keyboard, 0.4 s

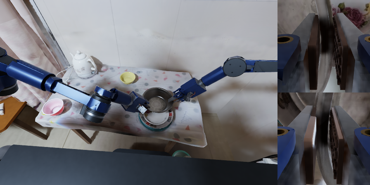R 185 564 392, -58 82 5, -81 -58 6, 8. L 42 567 351, 46 82 34, -66 57 -48, 9. Base. Head 4 51. Camera 671, 0 78 62, 100 0 0

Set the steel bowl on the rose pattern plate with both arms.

R> a3 f1 s22 x7 L> a3 f1 s22 x7
